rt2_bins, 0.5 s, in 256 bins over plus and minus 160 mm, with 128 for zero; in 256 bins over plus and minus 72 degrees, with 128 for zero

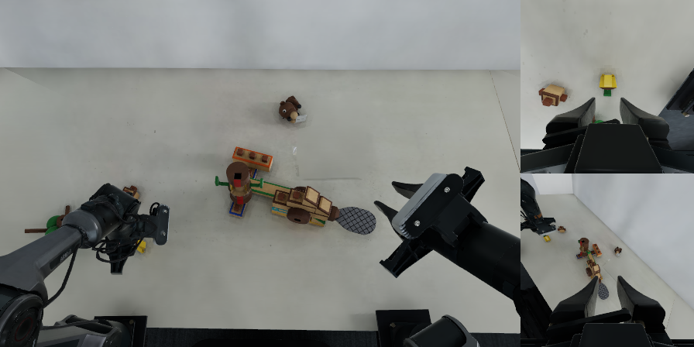R 186 -180 365, 66 41 -63, 68 -68 27, 29. L 197 298 65, -1 26 -97, -100 -3 1, 39. Camera 2 2 849, 42 1 -91, 1 -100 0

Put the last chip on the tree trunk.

0 128 128 128 128 128 128 180 126 135 104 128 128 128 153
